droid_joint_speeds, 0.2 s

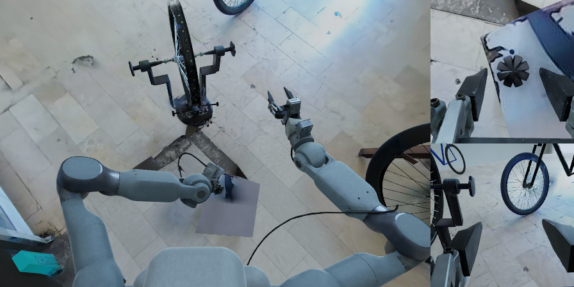R joints 1 26 -55 96 81 10 17, 699 -263 497, 95 25 -17, 25 -97 -2, 63. L joints -17 -65 85 -105 -124 20 -51, 419 -32 237, 31 -21 -93, -54 -84 0, 54. Camera 73 -27 1507, 38 0 -92, -1 -100 0

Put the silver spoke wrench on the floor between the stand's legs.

[0.00, 0.00, 0.00, 0.00, 0.00, 0.00, 0.00, 0.37, 0.02, -0.01, 0.01, 0.03, 0.02, -0.01, 0.02, 0.78]
